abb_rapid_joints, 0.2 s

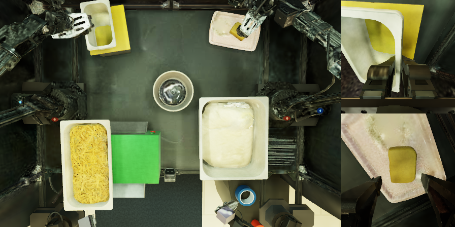R joints -65 7 26 5 52 -32, 323 -303 81, 4 9 -100, 81 -58 -2, 62. L joints 61 -18 40 0 45 -41, 279 308 155, 32 -19 -93, -16 95 -25, 5. Camera 0 -1 871, -5 0 -100, 0 -100 0
T_ROB_R: MoveAbsJ [-65.3,7.1,25.9,5.4,52.1,-32.4], vmax, fine, tool0;
T_ROB_R: g_MoveTo 62.2;
T_ROB_L: MoveAbsJ [60.8,-17.8,40.1,-0.5,45.2,-41.3], vmax, fine, tool0;
T_ROB_L: g_MoveTo 4.7;

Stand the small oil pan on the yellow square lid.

T_ROB_R: g_MoveTo 62.3;
T_ROB_L: MoveAbsJ [60.8,-17.8,40.1,-0.6,45.2,-41.2], vmax, fine, tool0;
T_ROB_L: g_MoveTo 37.8;
